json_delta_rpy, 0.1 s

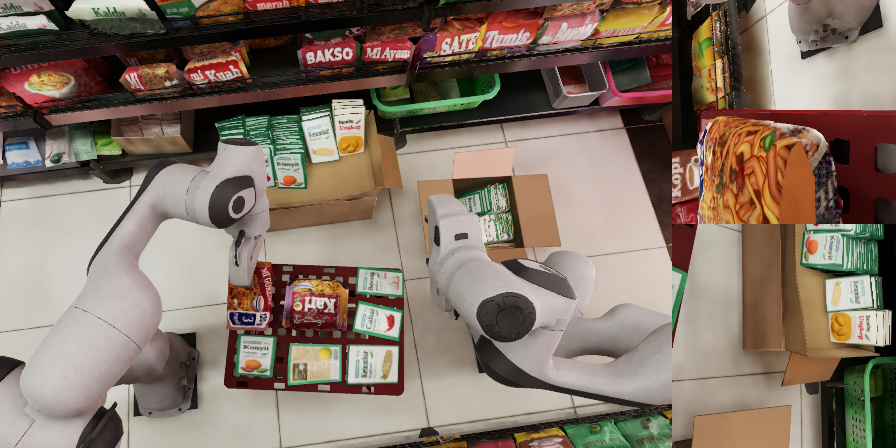R 139 -201 491, 56 7 -82, 82 0 57, 76. L 140 156 378, -70 11 -71, 70 -9 -71, 39. Camera -33 -3 1273, 28 -3 -96, -12 -99 0

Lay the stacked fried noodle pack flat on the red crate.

{"right": {"grip": 0.99}, "left": {"position": {"x": -0.1, "y": 0.4, "z": -1.8}, "grip": 0.48}}
